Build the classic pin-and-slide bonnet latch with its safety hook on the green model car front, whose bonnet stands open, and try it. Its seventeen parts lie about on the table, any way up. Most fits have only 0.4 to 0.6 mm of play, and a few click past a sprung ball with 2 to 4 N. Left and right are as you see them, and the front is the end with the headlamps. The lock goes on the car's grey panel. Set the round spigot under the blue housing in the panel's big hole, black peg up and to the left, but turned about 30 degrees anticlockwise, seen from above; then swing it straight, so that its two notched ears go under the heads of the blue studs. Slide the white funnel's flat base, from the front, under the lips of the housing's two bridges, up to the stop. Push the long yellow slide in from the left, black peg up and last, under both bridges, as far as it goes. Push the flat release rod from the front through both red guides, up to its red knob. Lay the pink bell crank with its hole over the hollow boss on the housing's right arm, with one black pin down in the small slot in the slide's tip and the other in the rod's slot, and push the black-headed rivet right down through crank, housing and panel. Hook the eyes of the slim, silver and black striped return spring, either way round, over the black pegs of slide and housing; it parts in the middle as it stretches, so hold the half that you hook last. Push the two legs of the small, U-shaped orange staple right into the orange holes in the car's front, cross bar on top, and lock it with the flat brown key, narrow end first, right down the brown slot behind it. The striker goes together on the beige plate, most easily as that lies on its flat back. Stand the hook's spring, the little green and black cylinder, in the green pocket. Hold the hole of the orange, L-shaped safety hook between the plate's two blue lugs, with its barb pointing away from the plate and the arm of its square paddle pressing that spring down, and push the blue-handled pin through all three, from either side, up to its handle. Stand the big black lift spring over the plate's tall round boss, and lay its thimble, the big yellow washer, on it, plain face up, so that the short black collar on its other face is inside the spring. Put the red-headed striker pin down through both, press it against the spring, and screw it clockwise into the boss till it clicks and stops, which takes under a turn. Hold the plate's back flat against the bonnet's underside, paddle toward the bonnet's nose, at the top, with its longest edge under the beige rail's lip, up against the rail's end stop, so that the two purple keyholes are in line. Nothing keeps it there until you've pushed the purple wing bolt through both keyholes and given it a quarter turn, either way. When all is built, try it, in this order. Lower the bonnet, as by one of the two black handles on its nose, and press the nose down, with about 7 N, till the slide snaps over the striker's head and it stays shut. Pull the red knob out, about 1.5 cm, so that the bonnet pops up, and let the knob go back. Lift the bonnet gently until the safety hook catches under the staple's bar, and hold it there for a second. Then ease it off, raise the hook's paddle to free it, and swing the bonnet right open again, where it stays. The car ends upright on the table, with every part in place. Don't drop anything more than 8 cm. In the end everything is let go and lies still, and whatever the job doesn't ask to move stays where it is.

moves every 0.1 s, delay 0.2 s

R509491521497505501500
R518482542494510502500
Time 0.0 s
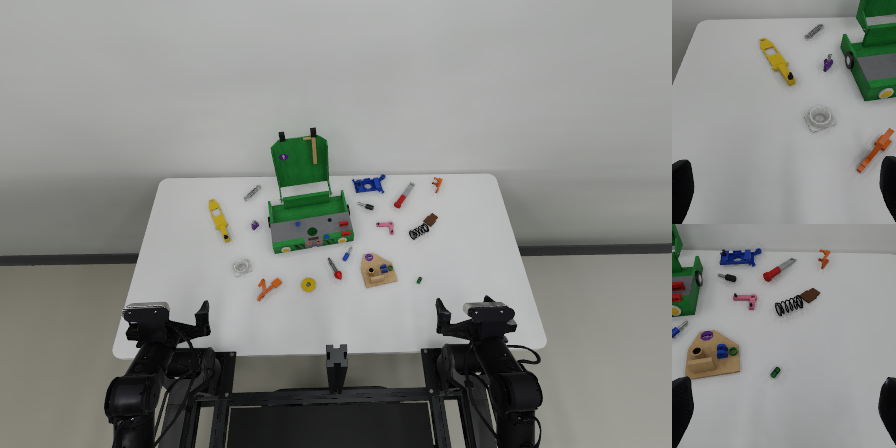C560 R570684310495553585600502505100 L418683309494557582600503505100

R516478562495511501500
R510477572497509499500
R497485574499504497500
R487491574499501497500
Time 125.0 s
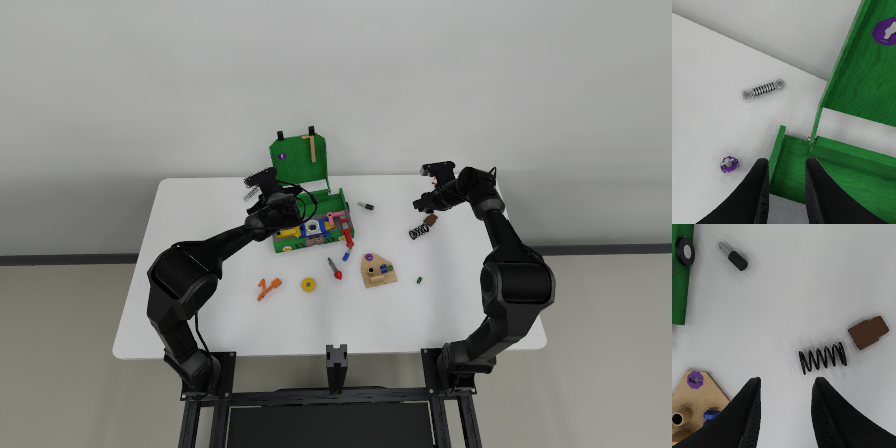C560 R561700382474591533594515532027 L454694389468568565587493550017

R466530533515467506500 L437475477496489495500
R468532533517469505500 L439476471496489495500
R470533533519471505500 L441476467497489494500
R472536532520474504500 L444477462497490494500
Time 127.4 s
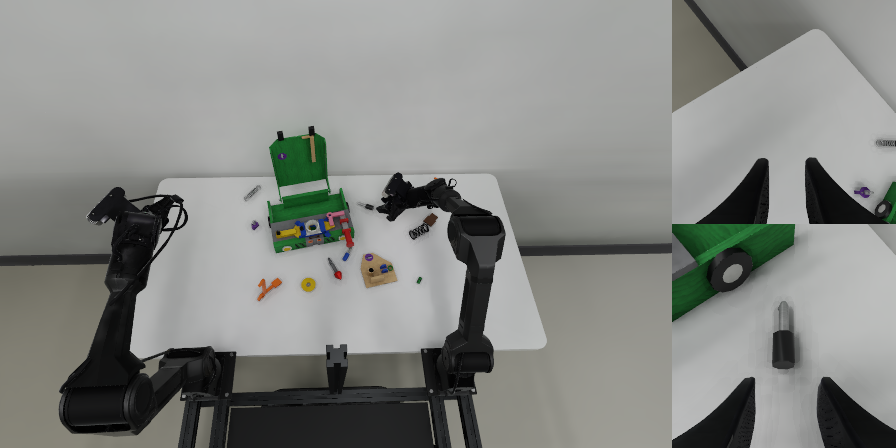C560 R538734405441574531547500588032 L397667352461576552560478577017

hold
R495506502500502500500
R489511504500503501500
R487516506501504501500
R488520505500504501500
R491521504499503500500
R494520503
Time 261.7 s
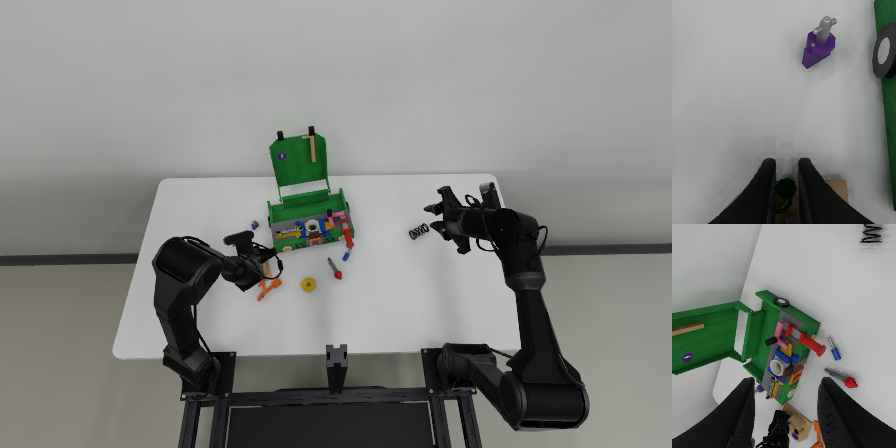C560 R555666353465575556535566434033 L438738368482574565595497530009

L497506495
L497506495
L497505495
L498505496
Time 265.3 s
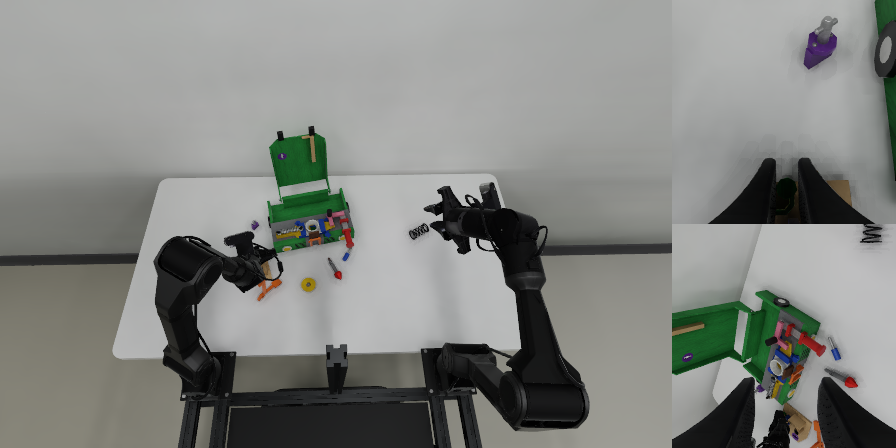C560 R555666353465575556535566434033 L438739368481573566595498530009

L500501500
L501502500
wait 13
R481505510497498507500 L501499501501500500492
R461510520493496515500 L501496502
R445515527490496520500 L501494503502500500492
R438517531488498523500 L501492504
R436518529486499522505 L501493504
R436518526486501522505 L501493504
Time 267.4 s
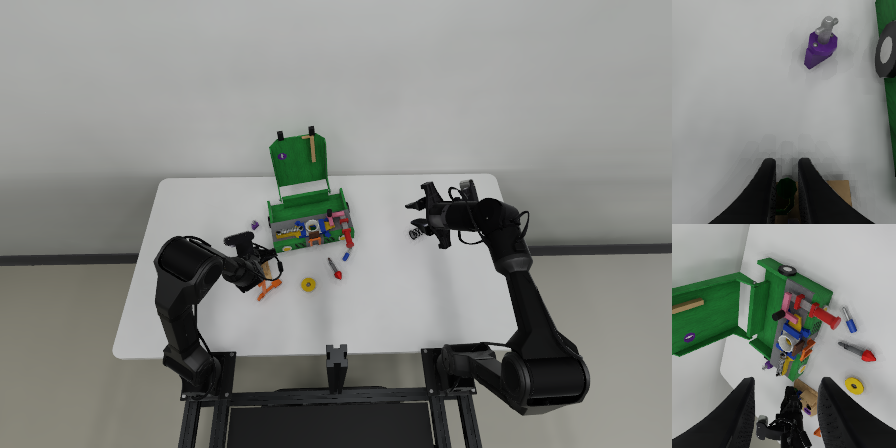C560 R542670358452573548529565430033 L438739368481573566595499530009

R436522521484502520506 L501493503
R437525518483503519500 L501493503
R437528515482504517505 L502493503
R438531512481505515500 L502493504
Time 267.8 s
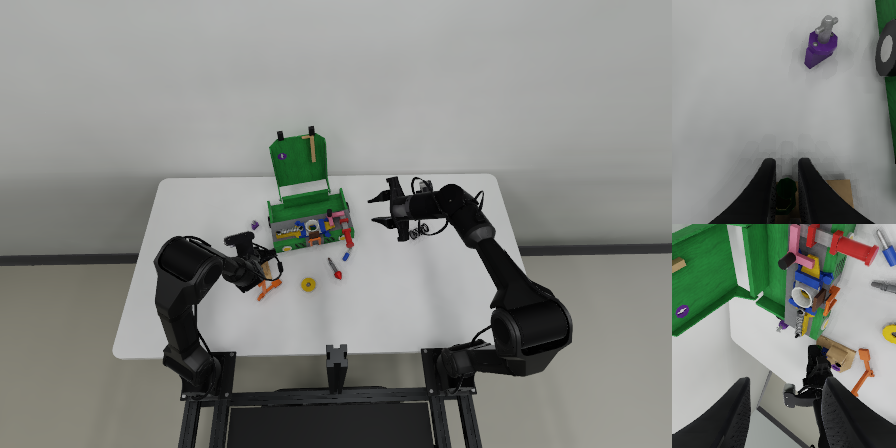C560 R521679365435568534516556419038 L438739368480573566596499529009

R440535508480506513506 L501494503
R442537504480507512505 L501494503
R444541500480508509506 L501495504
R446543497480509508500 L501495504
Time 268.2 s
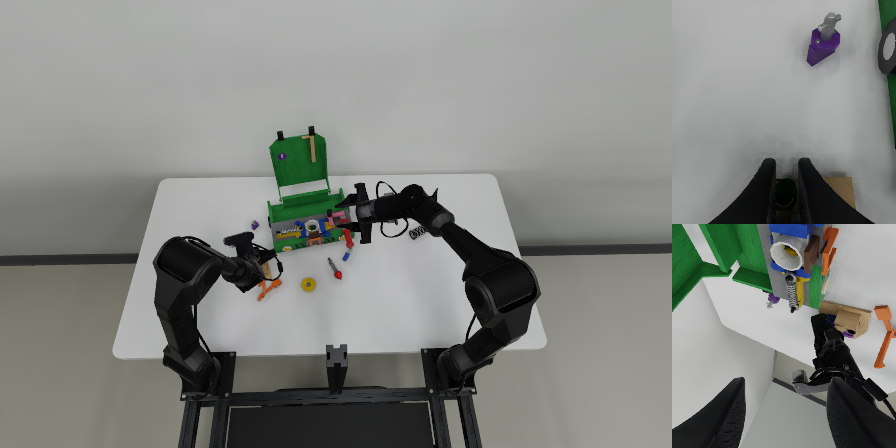C560 R501691367426564522505538408044 L437739368480574565595499530009

R450546493480509505500 L501495505
R453548490480510504500 L501495504
R460545489482509502500 L500496504
R465542488483509501500 L500497504
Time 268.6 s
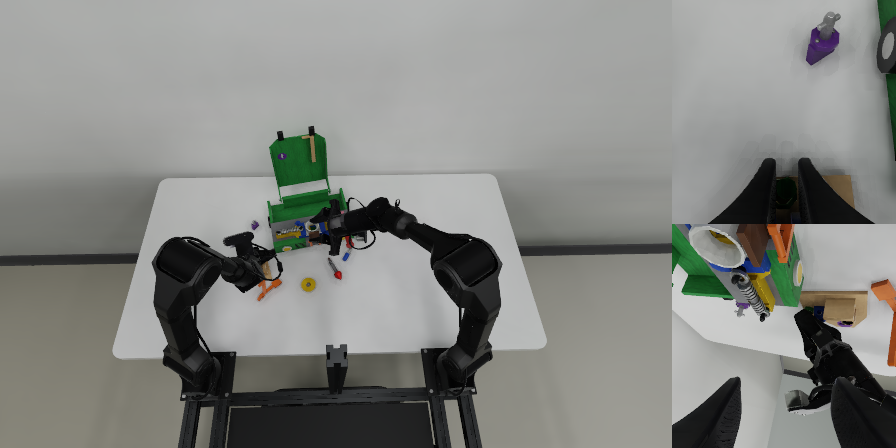C560 R483707364424564515495517402047 L438738367481574565595499530009

R478525494489506501500 L500497503
R489511499494504501500 L500498503
R495501502498502502500 L500498503
R498499504 L500498502
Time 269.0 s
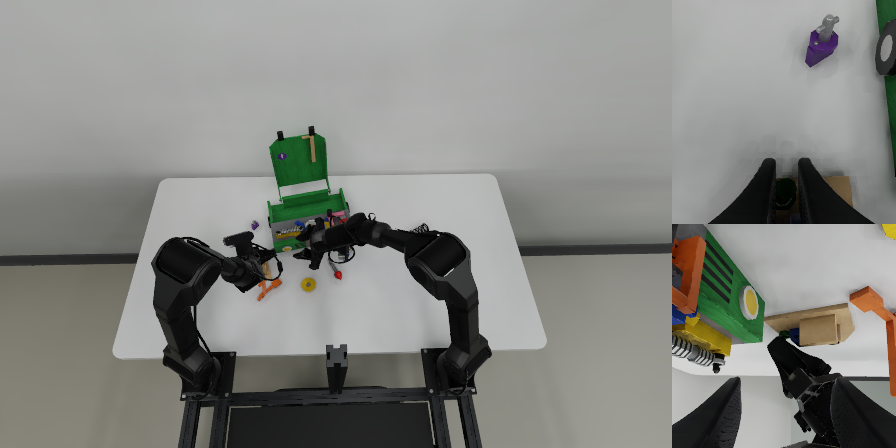C560 R473720359425566509489501401047 L438738368481573565595499530009

R498499503
R499500503
R499500502
hold
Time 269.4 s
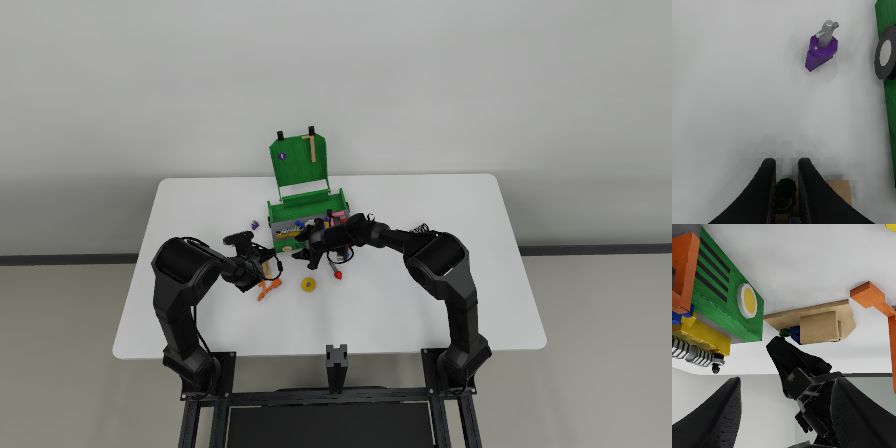C560 R473720360425565510487500401047 L438738368480573566595499530009

hold
hold
L500501499497500498491
L499501498494500495491
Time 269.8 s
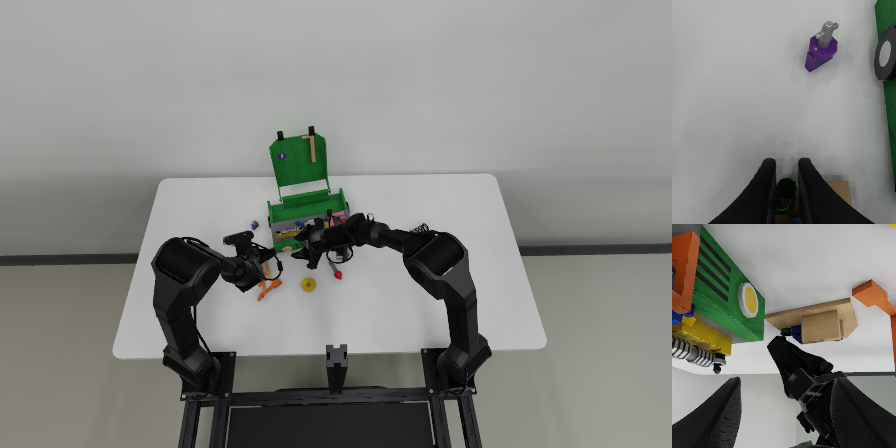C560 R472720360424565510487500401047 L438738368480573566595499530009

L500503497491500492491
L501505495489500491491
L502506494489500491491
L502505493489501490491
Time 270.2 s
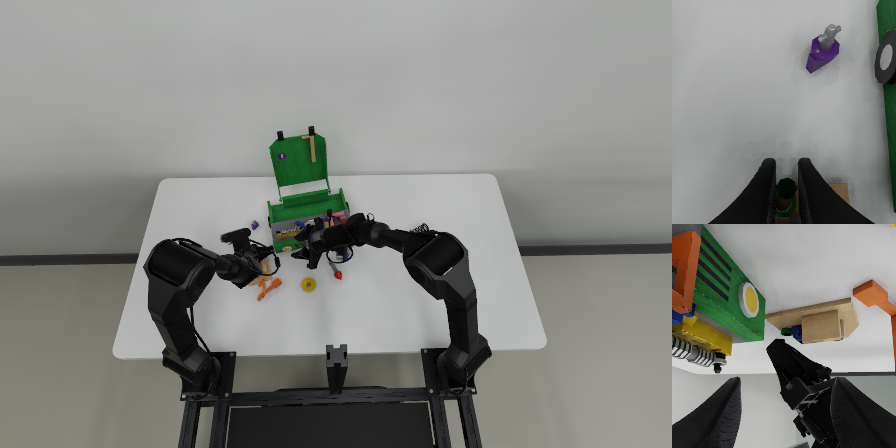C560 R472720360424565510487500401047 L437737368484577562595495531009

L502504494492501493491
L503503496495501496491
L503503497497501498491
L504503497
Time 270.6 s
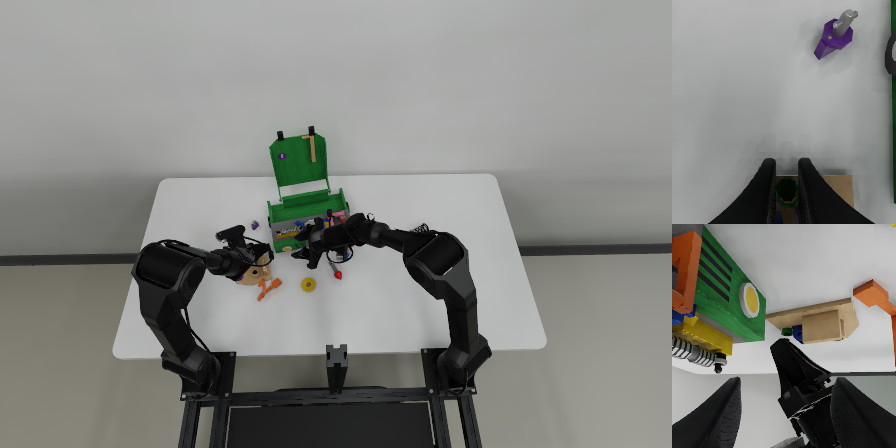C560 R473720360424565510487500401047 L436738367490583555594490532009

L504502497
L503502498
L502502498
L502501499
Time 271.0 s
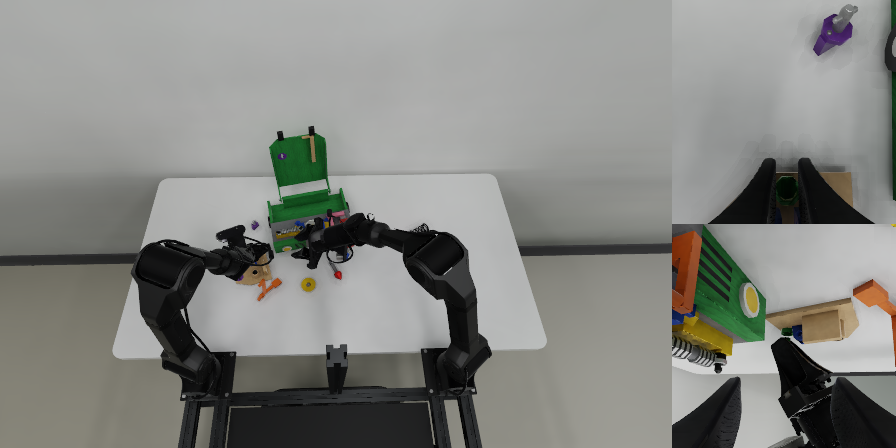C560 R473720360424565510487500401047 L437738367491584554594490532009

hold
hold
hold
L500501500
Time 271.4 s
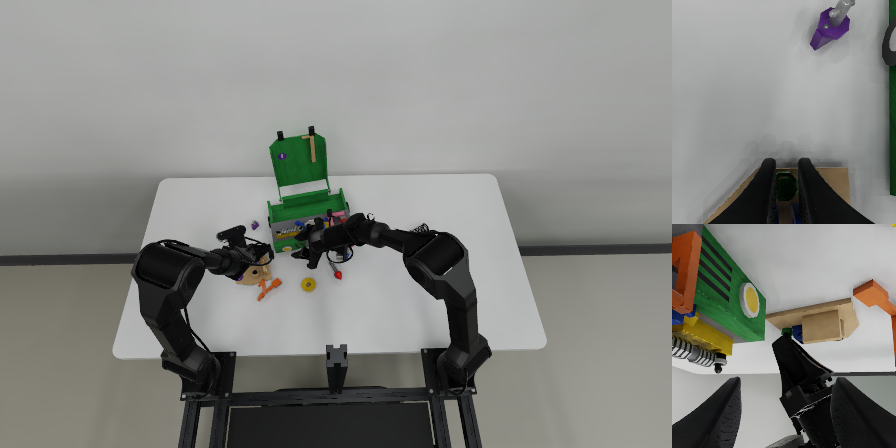C560 R473720360424565510487500401047 L437738367492584553594489532009

L499502500
L499503500
L500504499
L499504500
L498505500
L498505499501500503491
L499504499503500505491
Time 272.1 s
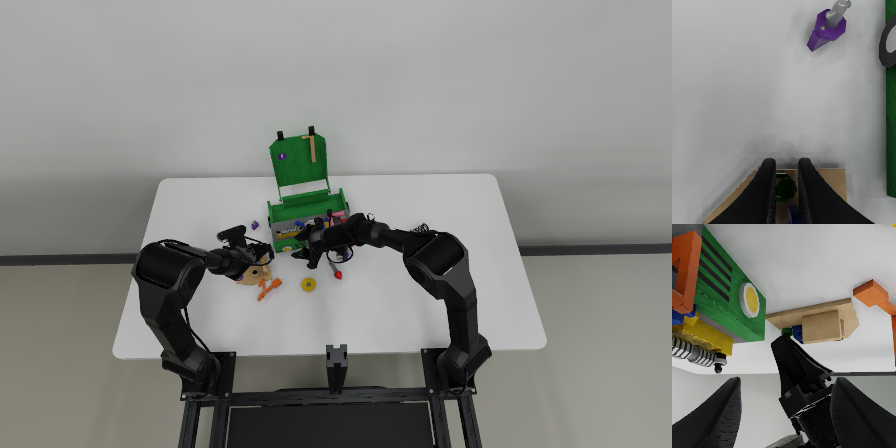C560 R473720360424565510487500401047 L437738367492584554594489531009

L498503499506500508491
L499503497507500510491
L499505496507500510491
L499507496507500509491
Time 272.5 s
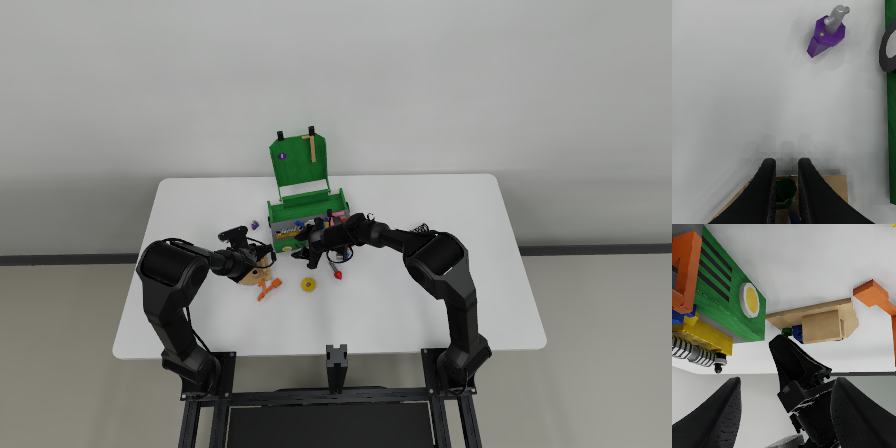C560 R473720360424565510487500401047 L438739368488581557595492531009

L498506496504500506491
L498506495501500503491
L498506494
L498506494
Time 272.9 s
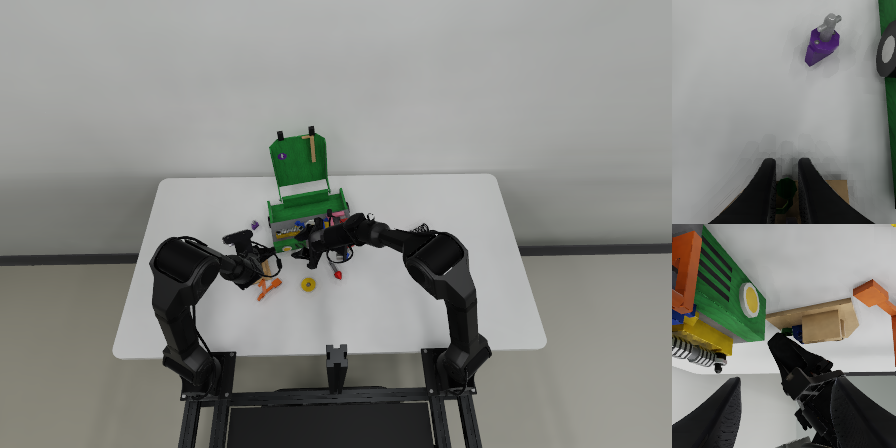C560 R473720360424565510487500401047 L438739368482575563595496531009

L497506494
L498506494
L498506495
L498506495
L498506495
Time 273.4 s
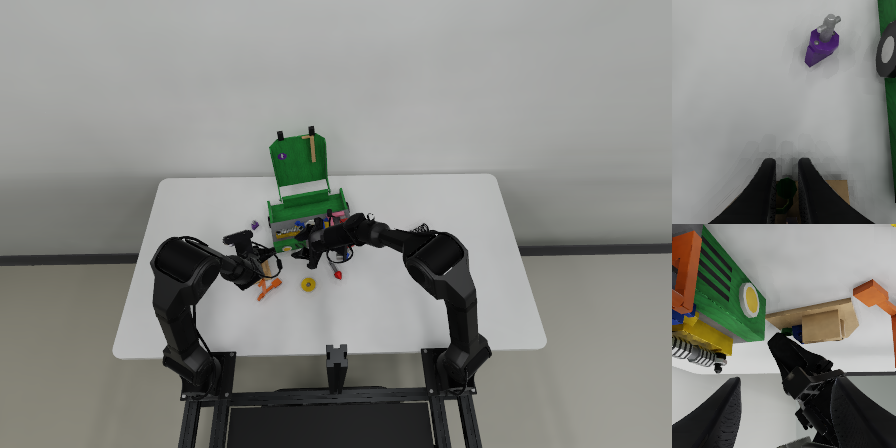C560 R473720360424565510487500401047 L438739368482575564595497531009

L498505496
L499504497
L499504497
L499504497
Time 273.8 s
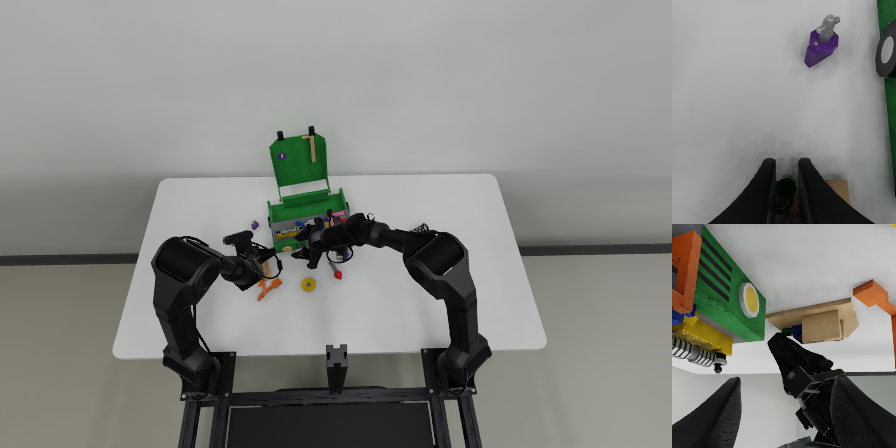C560 R473720360424565510487500401047 L438739368482574564595497531009

L500504497
L500504497
L500504497
L499504497
L499504497
L499504497
L500504497
L500504497
L500501498
L500499499
L500499497
L499499496
L499499496
L499499497
L499499498
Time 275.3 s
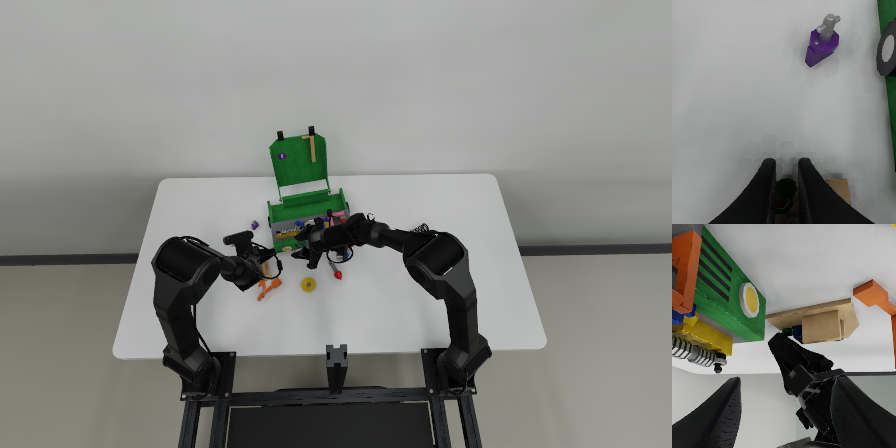C560 R473720360424565510487500401048 L438739368481574564595498530009

L499499500
hold
L500499501
L501499500
L502500499
L502500498
L502500496
L501500496
L500500496
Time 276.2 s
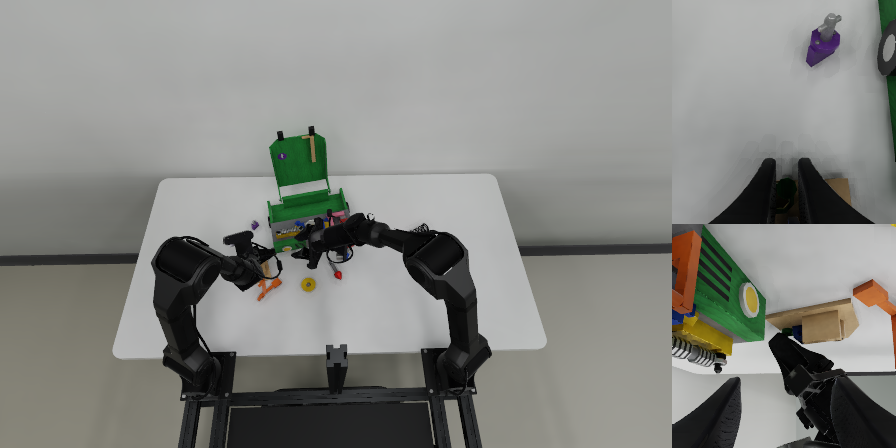C560 R473720360424565510487500401048 L437739368481574564595498530009

L499499497
L499500497
L499500498
L501500499
L501502499
L501503499
L501503500
L501503499
L501503499
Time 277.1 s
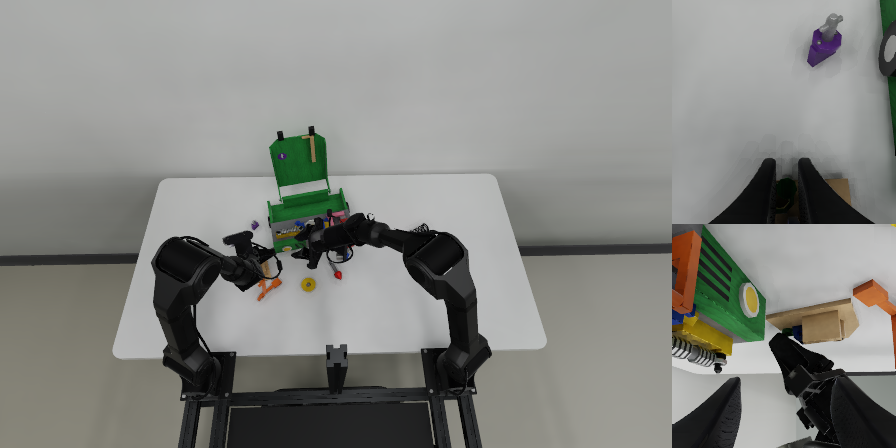C560 R473720360424565510487500401048 L437739368481574564595498531009

L501503498
L501503498
L501503498
L501503499
L501503499
L501503498
L500503498
L500503498
L501503498
L501503498
L501501499500499500491
L501498500501500500491
L501496501501500500491
L501495502502500501491
L500495501499500498491
L499496500496499495491
L500497499493499492491
L500496499492499491491
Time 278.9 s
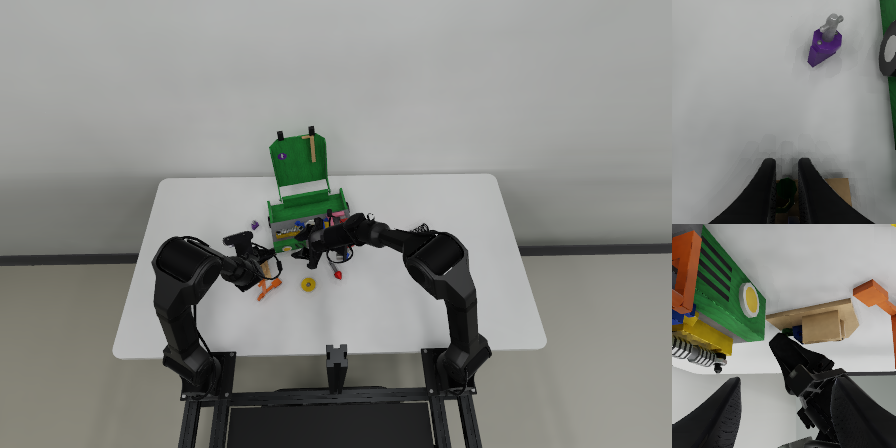C560 R473720360424565510487500401048 L437739368481574564595498531009

L501496500492500490491
L502496500492500490491
L503496501495500493492
L503496501497500495492
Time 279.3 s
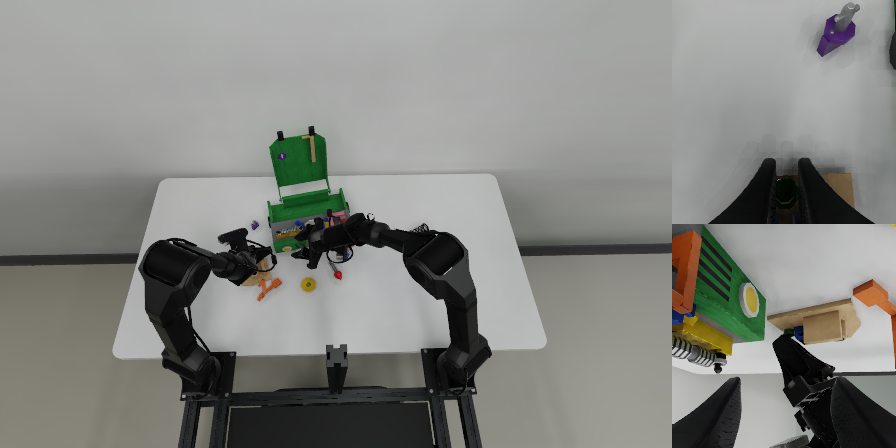C560 R473720360424565510487500401048 L436739367487581557594493532009

L503496502
L504496502
L504495502
L504495502
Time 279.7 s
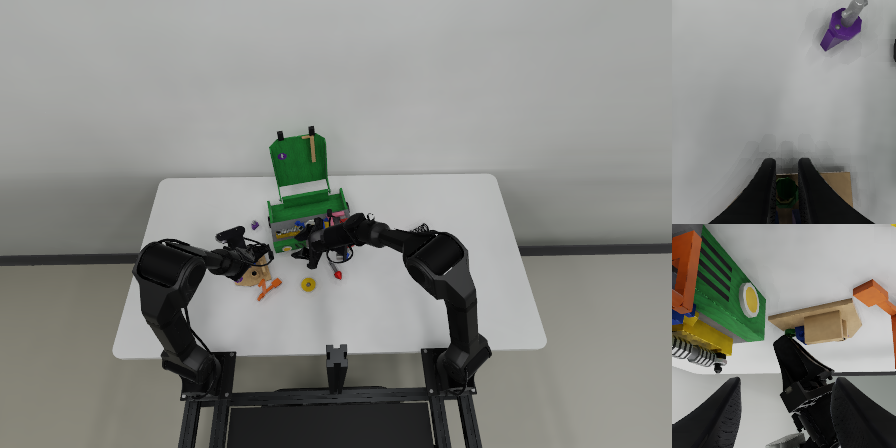C560 R473720360424565510487500401048 L436739367489584553594491533009

L503496502
L502496503
L500495505
L499495505
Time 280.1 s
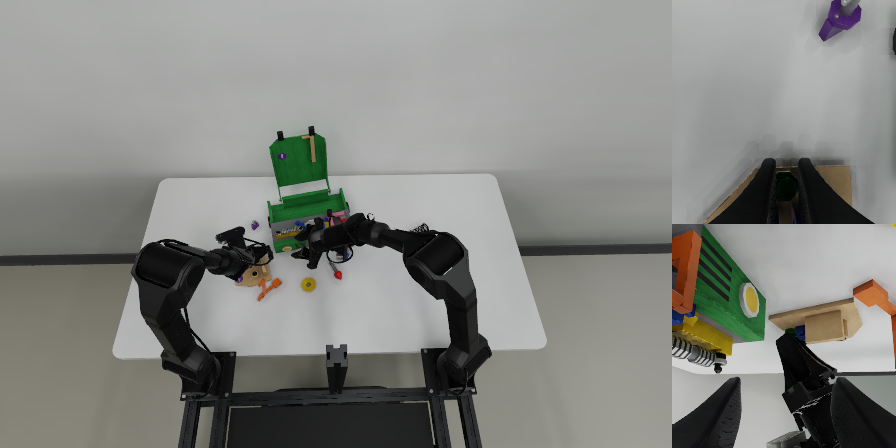C560 R473720360424565510487500401048 L437739366492586551594489534009

L499495504
L500495504
L500496504
L499497503
L499497503
L499498503
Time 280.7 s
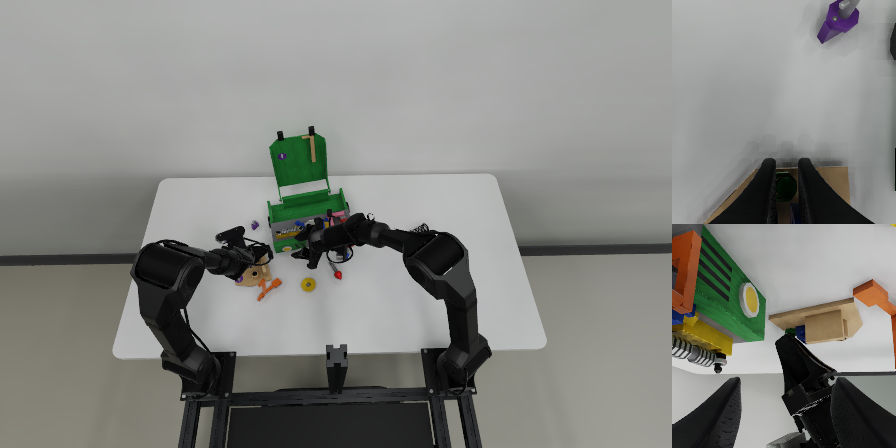C560 R473720360424565510487500401048 L437739366492585552594489533009

L499498502
hold
hold
hold
hold
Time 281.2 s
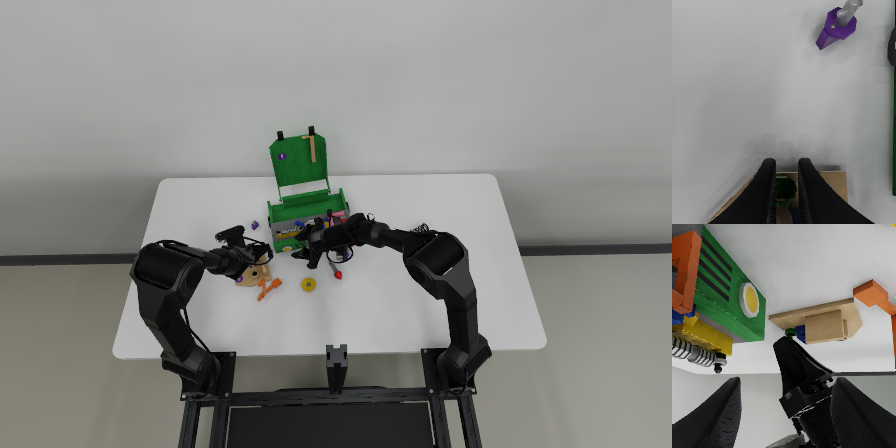C560 R473720360424565510487500401048 L437738366491585552594489534009

L500501499
L500501498501499501492
L500501497
L500501496
L500502494
L500503494
L500503495
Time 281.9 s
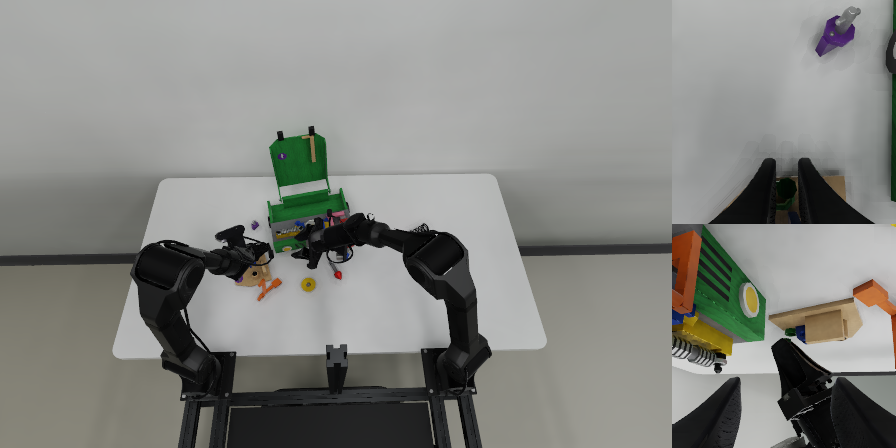C560 R473720360424565510487500401048 L436738367490584554593489534009

L500503496
L500502496
L500502496
L500502497
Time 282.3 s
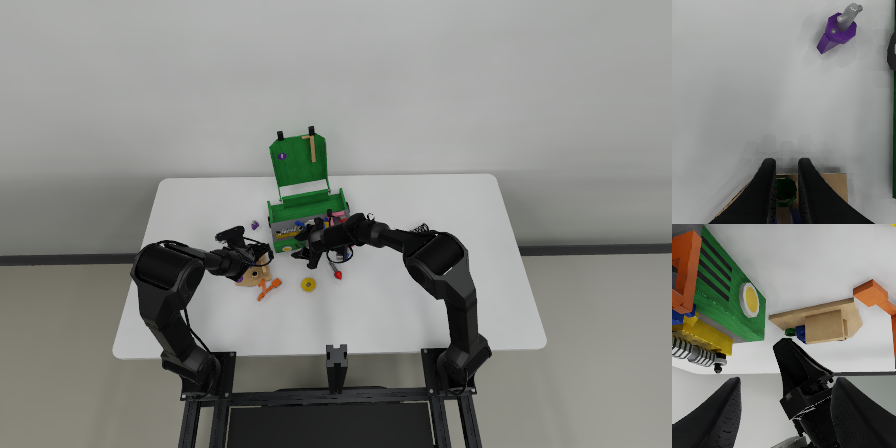C560 R473720360424565510487500401048 L436738366490584554593489534009

hold
hold
hold
L500501500
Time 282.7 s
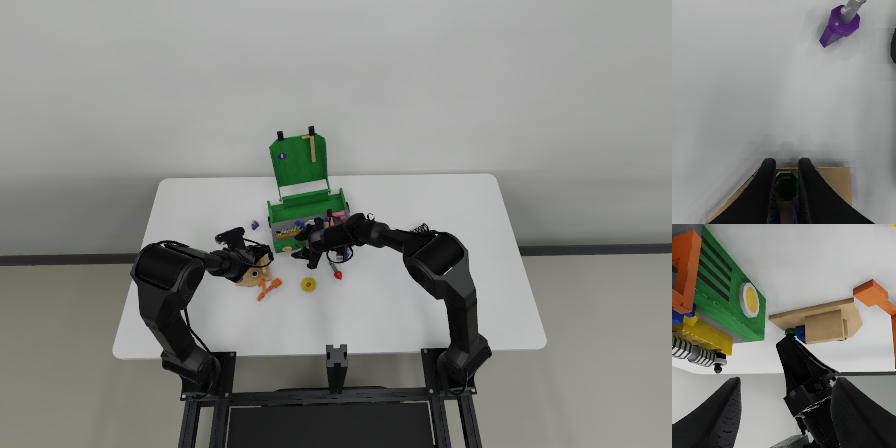C560 R473720360424565510487500401048 L436738366490584553593489534009

L500502500
L500503500
L500504500
L499504500
L499504500
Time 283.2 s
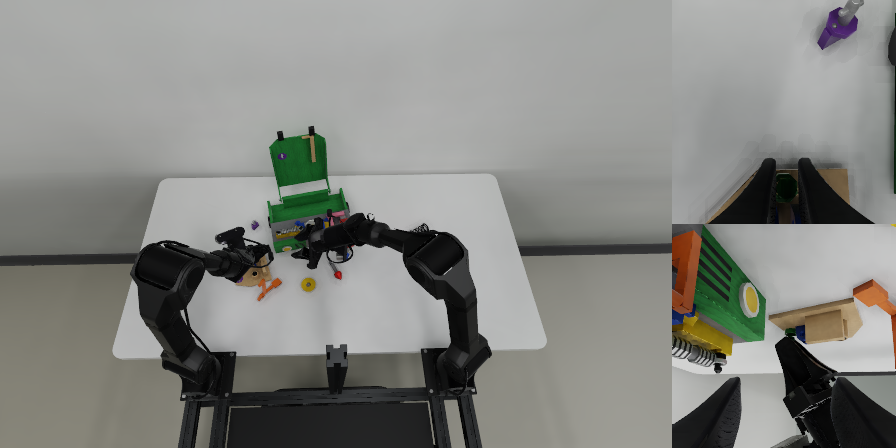C560 R473720360424565510487500401048 L436738366490584554593489534009

L499504500500499503492
L499504499502499505492
L500504499505499507492
L499504498506499508492
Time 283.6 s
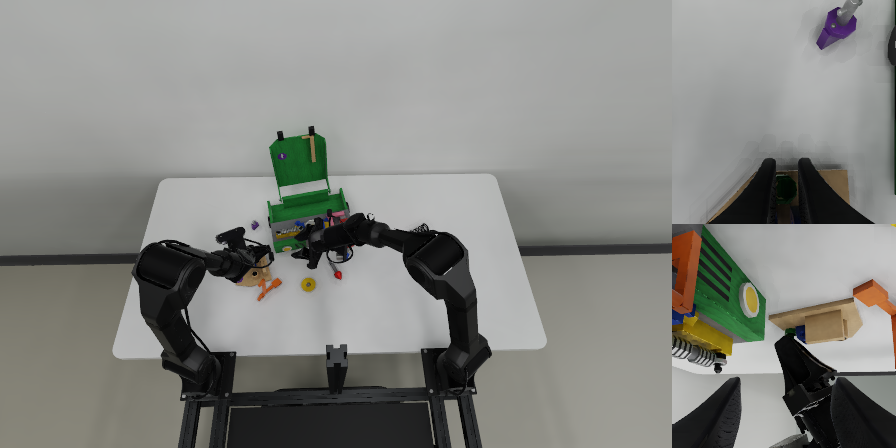C560 R473720360424565510487500401048 L437738366489583555594490533009

L499505498506499508491
L499505499506500508492
L499505499504499505491
L499505498501499503492
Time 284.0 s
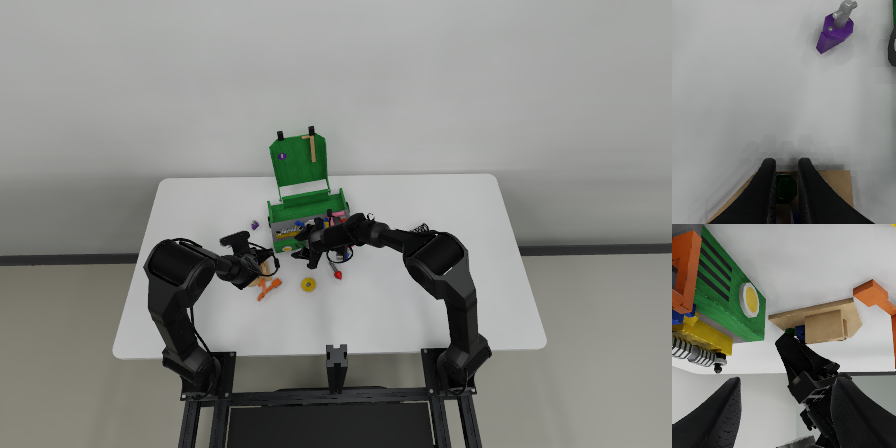C560 R473720360424565510487500401048 L437739366482578560594495534009

L499506498
L499506497
L499506497
L499506497
